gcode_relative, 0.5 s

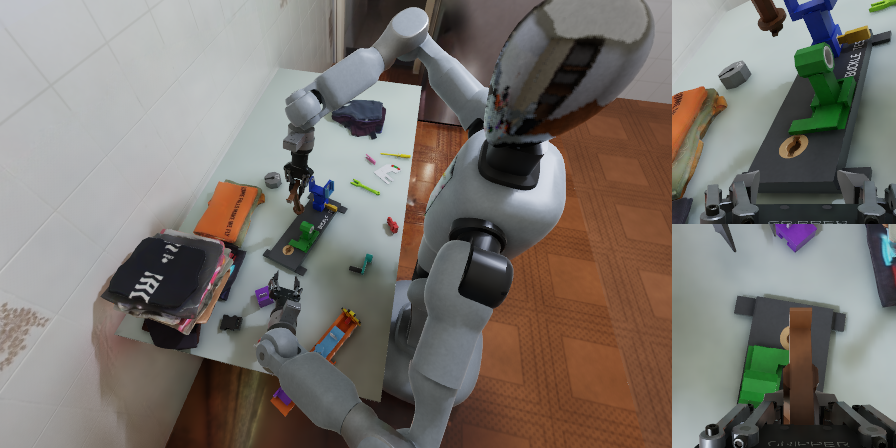R 504 -20 243, 5 30 -95, 100 3 7, 22. L 451 188 100, 41 -80 -43, -88 -22 -42, 61. Camera 134 540 1041, 21 -53 -82, -93 -38 0

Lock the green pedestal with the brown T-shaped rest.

T1 G91 G1 X11.6 Y56.5 Z-43.4 A6.2 B2.2 C-3.8 S0.0
T2 G91 G1 X0.0 Y0.0 Z0.0 A0.0 B0.0 C0.0 S62.2
